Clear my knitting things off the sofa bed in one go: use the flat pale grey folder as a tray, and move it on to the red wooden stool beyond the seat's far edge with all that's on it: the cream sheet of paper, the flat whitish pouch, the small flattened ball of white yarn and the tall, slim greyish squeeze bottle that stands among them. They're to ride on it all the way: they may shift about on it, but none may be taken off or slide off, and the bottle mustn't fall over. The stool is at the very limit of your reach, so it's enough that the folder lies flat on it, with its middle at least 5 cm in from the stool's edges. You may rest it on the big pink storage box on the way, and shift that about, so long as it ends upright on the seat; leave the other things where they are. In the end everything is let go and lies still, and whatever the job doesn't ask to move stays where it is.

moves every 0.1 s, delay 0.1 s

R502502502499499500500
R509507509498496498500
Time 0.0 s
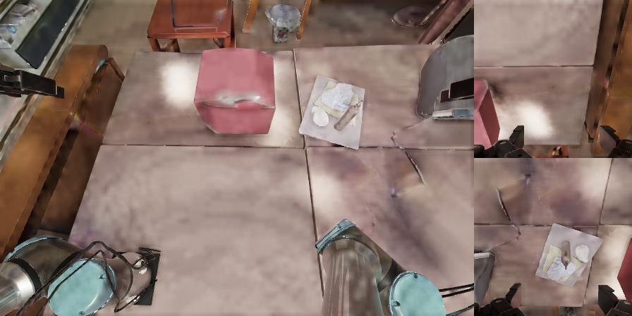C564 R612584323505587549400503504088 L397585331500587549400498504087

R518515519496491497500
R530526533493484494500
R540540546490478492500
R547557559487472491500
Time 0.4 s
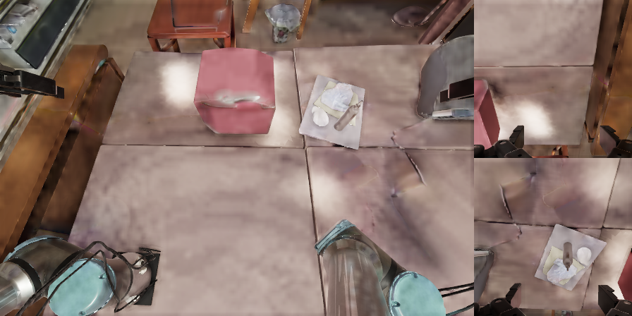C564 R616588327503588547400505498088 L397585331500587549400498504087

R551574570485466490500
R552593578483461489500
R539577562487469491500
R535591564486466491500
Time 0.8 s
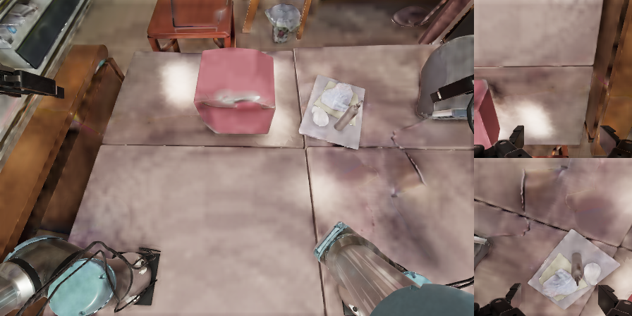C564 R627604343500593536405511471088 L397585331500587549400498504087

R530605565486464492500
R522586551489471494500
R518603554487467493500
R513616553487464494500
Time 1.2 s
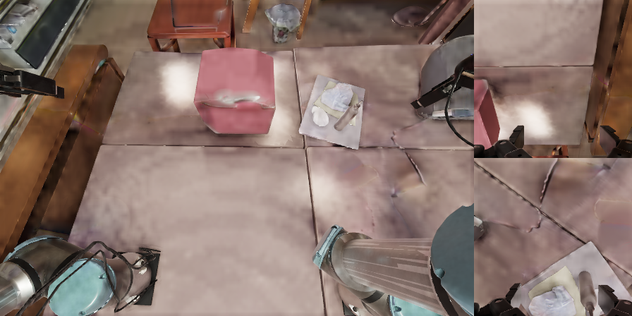C564 R635623356498596526416512447088 L397585331500587549400498504087

R509594541489471495500
R504607540488468495500
R499613536488468495500
R495619533488467496500
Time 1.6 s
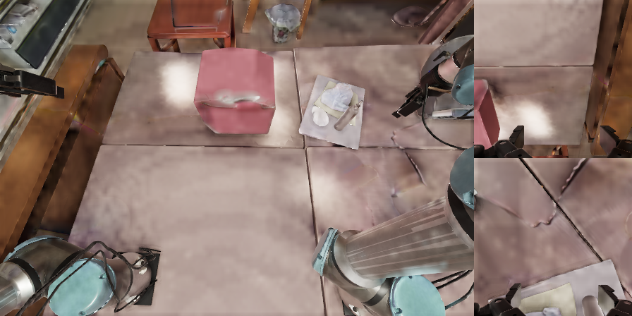C564 R638647367497599516433510426088 L397585331500587549400498504087

R492617528489468496500
R491602521490472497500
R492578514493479498500
R494551509495486499500
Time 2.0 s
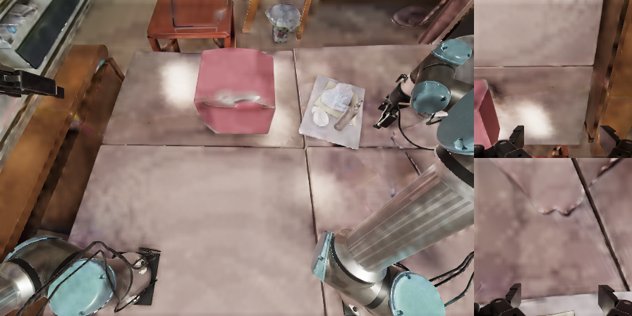C564 R636675375498600505456504410088 L397585331500587549400498504087

R496530505497492499500
R498516503498496500500
R499508502
R500504501
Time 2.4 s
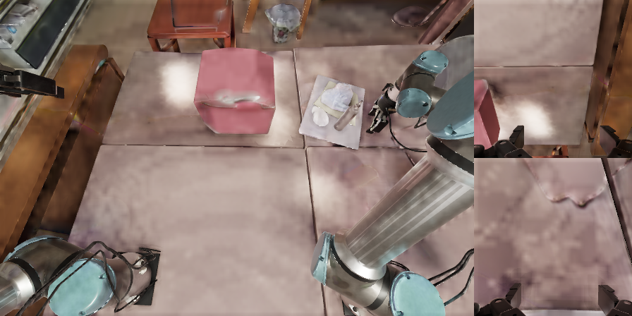C564 R635687377498600501466500406088 L397585331500587549400498504087

hold
hold
hold
hold
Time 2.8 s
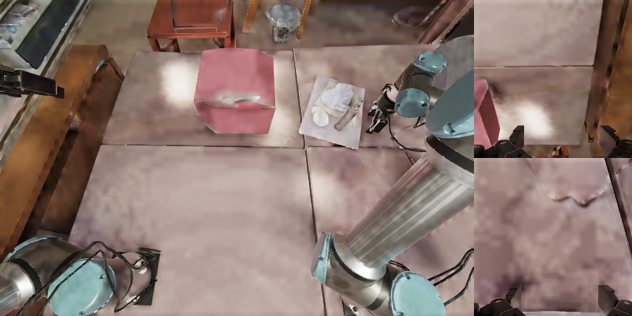C564 R635688377498600500467500406088 L397585331500587549400498504087

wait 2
L502499503500501500500
L508496510499504501500
L518492521499508503500
L531488536498513504500
L547485551497519506500
L563484567497525508500
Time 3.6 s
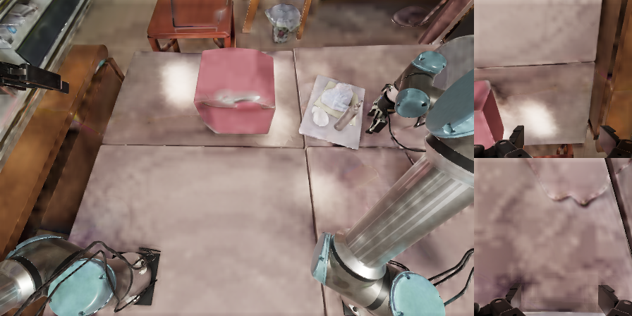C564 R635688377498600500467499406088 L399584334501587548400497508087

L580486580496530509500
L597490592496535510500
L579494573497528508500
L593501579497531509500
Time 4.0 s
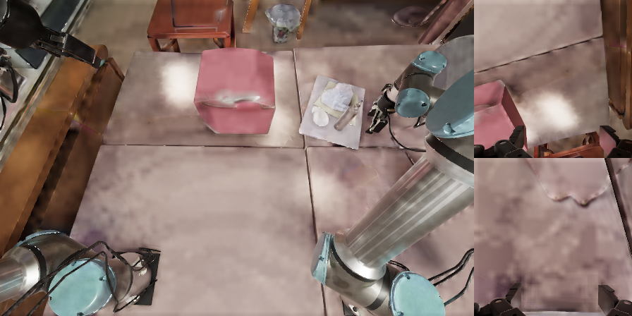C564 R635688377498600500467500406088 L414580350505589545405491529087

L607510584497535510500
L589511567498528508500
L608521574497533509500
L625534578497537510500
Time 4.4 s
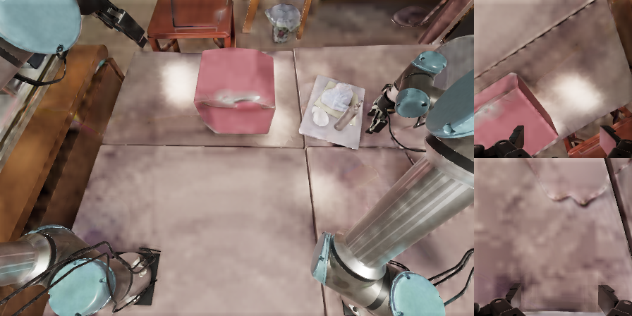C564 R635688377498600500467500406088 L437580370509591541417485553087

L604530562498530508500
L623543566498535508500
L592535546499525506500
L612550550499531507500
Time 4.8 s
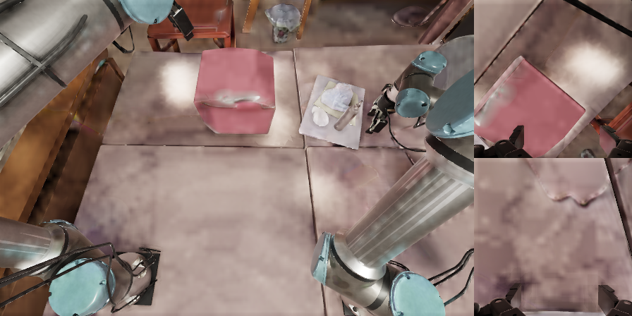C564 R635688377498600500467500406088 L463587387513593536436481574087

L586540536499523505500
L609557539499529507500
L628574538498534507500
L607563530499529506500
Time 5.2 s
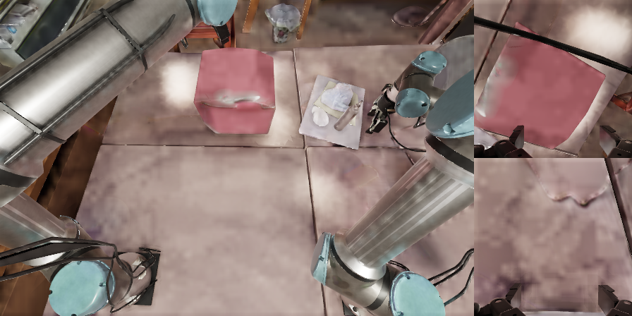C564 R635688377498600500467500406088 L490599399516594531458478588087

L621579527499533507500
L589560517499524505500
L601575514499528505500
L610588508499530505500
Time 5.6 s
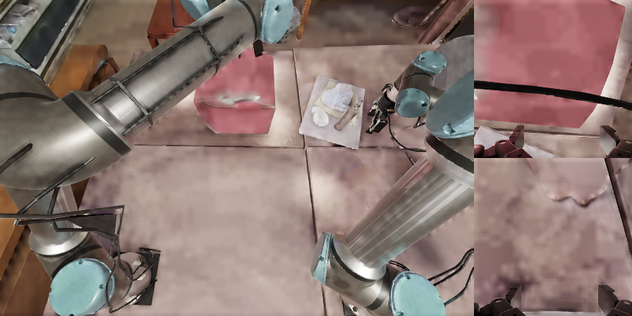C564 R635688377498600500467500406088 L517616406518595525483478596087

L589573505499525504500
L594583500500527505500
L592586494500527505500
L591590490500527504500
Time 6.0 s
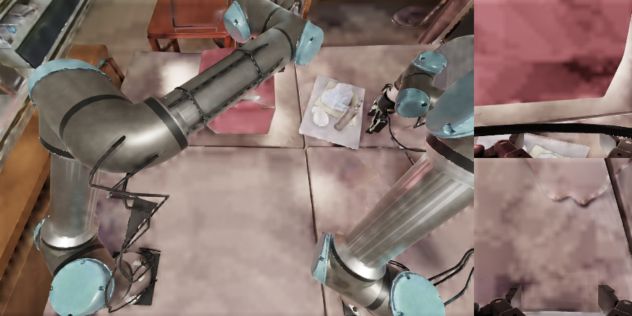C564 R635688377498600500467500406088 L538632407519596521503478598087

L570571490500521503500
L562565489500519503500
L550555489500515502500
L539544491500512502500
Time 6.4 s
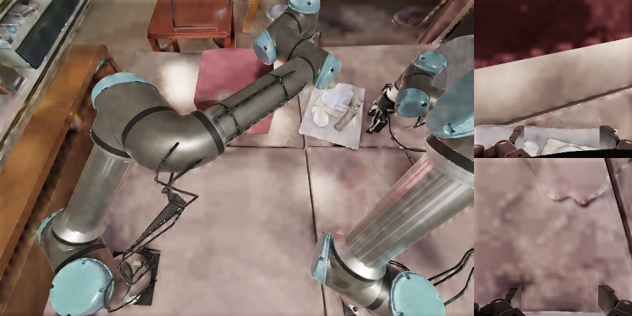C564 R635688377498600500467500406088 L558651406520597517523479595087

L527531493500508501500
L516519495500505501500
L509510497
L505505498
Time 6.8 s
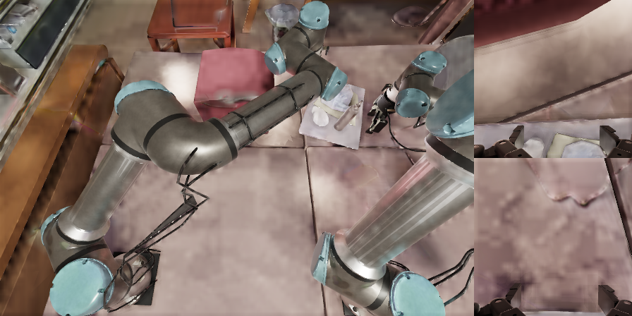C564 R635688377498600500467500406088 L566661404520597515533479592087

L503503499
L502502500
L501502500
hold
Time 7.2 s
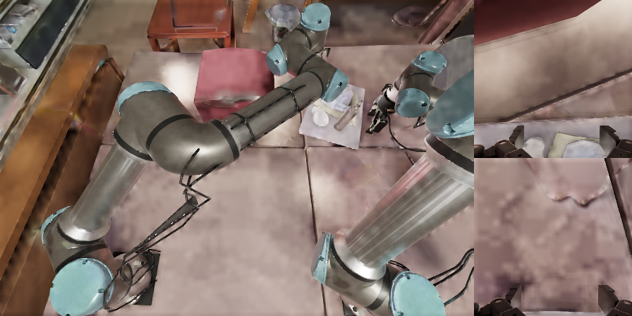C564 R635688377498600500467500406088 L567662403520597515533479592087

hold
hold
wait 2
R499499501500500500460 L500499500500500500460
R499499501500500500460 L500500500500500500460
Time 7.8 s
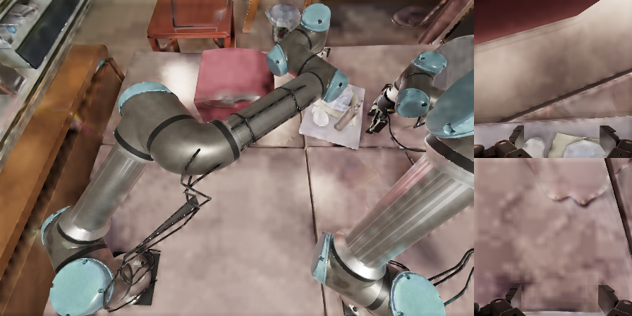C564 R635688377498600500467500406088 L567662403520597515534479592087

R499499502500500500460 L500499500500500500460
R498499502
R498499503500500500460 L500499500500500500460
R498499503500500500473 L500499500500500500460
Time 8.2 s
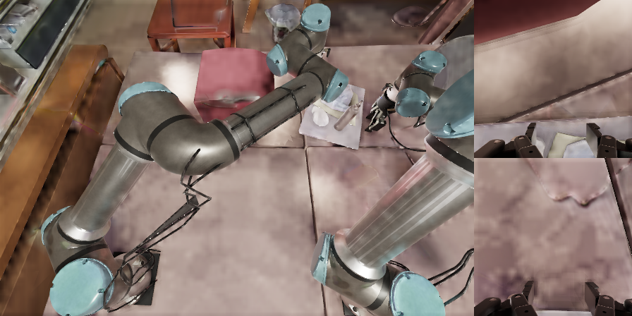C564 R635688377498600500467500406055 L567662403520597515534479592054

R498499502500500500487 L500500500500500500460
R499500501500500500488 L500500500500500500460
R499501501500500500495 L500500500500500500460
L500500500500500500470
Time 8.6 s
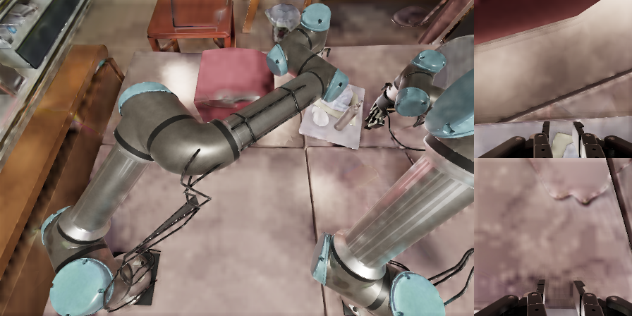C564 R635687378498600500467500406035 L567662403520597515534479592022

R499502501 L500500500500500500485
R499502501 L500500500500500500493
R499502501 L500500500500500500495
R499502501
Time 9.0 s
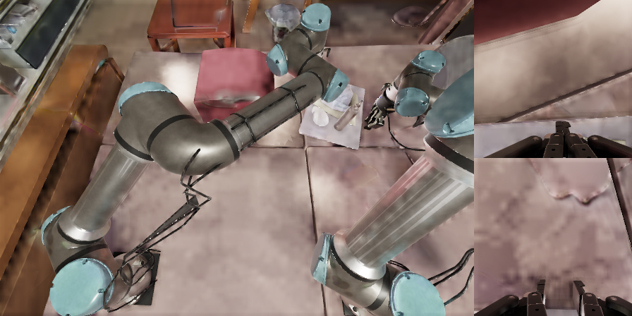C564 R635688378498600500467499406035 L567662403520597515534479592001

R499502500
R499502500
R499502500
R499503500
R499503500
R499503500
R499502500
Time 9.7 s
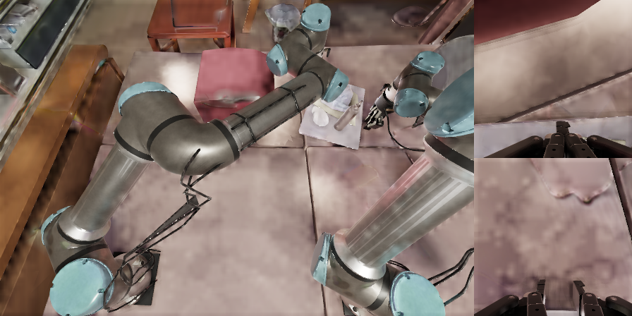C564 R635689378498600500467500406035 L567662403520597515534479592000

R499503500
R500500500
hold
R500499500
R500498499
R500497499
R500496499
R500495500
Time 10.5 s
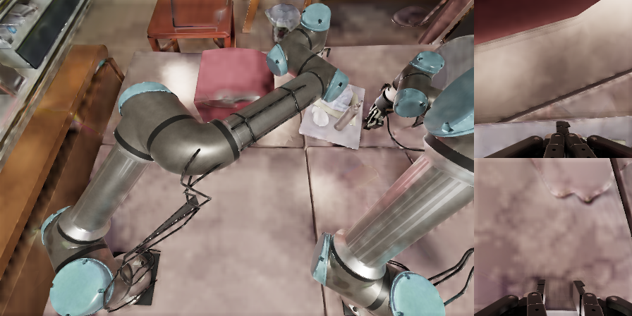C564 R635689378498600500467500406035 L567662403520597515534479592000

R501494500
R501495501
R501495501
R501495501
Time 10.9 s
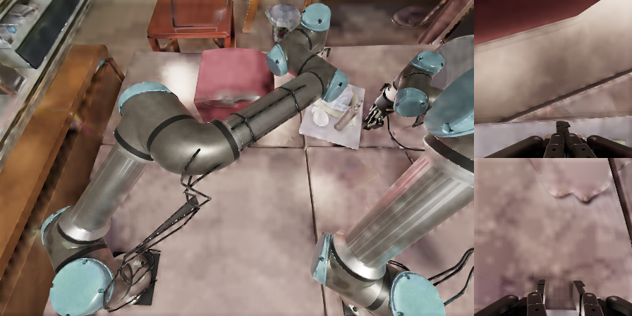C564 R634688378498600500467499406035 L567662403520597515534479592000

R501496501
R501496501
R501497501
R501497501
hold
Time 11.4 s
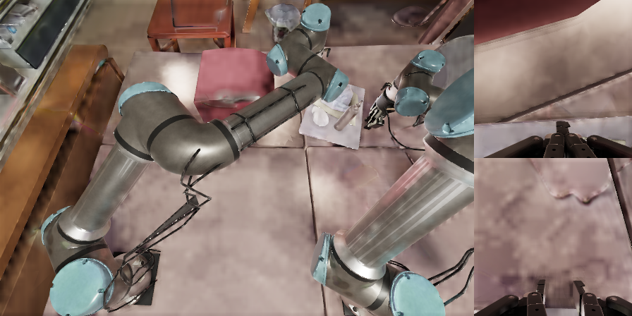C564 R635688378498600500467499406035 L567662403520597515534479592000

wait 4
R500502500
R499505499
R499506499
R499506499
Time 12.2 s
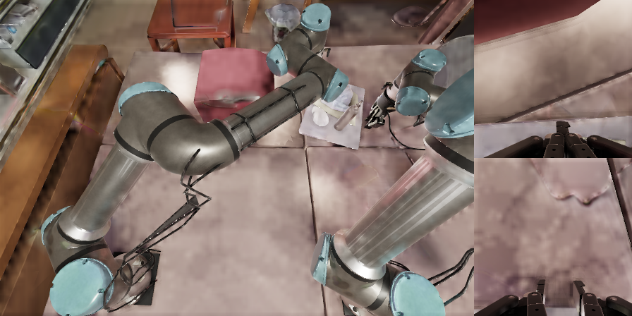C564 R635687378498600501467500406035 L567662403520597515534479592000

R498506498
R498504499
R499503499
R499502499
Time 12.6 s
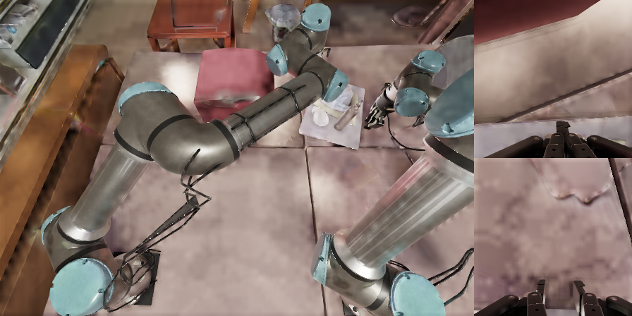C564 R635688378498600501467500406035 L567662403520597515534479592000

R499502499
R499502499
hold
L504526500501500502500
L509573499502500505500
L510598497503501507500
L508587497502501506500
